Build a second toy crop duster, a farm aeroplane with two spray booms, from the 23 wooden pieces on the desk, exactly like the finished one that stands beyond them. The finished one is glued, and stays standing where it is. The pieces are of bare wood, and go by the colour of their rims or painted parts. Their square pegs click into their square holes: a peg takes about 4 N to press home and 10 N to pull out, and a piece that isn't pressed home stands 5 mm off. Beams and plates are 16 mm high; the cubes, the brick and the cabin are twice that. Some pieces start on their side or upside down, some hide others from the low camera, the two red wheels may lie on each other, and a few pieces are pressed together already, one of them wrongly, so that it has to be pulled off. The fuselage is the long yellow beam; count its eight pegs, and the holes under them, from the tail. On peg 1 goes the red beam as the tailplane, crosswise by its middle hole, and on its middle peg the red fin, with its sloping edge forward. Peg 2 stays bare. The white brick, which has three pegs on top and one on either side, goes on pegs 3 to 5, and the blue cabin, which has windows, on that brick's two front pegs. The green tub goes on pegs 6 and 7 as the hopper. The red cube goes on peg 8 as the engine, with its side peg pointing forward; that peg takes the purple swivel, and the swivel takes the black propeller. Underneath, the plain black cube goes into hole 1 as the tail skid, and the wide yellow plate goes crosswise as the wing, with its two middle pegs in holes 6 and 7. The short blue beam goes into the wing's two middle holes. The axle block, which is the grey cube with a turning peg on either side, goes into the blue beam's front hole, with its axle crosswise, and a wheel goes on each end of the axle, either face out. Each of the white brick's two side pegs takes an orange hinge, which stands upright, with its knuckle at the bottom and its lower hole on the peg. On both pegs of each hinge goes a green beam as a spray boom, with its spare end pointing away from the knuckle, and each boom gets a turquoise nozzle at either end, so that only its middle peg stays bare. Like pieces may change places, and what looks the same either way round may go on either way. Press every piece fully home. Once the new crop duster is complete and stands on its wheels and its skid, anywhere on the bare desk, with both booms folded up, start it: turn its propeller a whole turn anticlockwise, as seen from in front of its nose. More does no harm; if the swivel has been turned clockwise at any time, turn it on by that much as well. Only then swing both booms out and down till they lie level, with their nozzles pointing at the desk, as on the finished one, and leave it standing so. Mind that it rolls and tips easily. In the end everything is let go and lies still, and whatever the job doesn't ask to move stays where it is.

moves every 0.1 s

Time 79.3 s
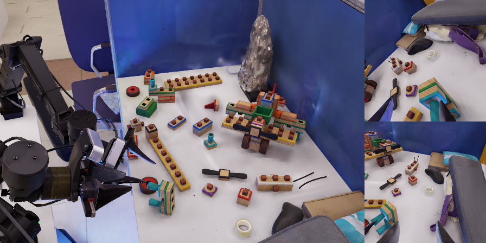C539 R472629362589533532537490408038 L480657393592523469461553425049

L499515500476495503500
L499516499475496503500
L499519499477496502500
L499517500480497502500
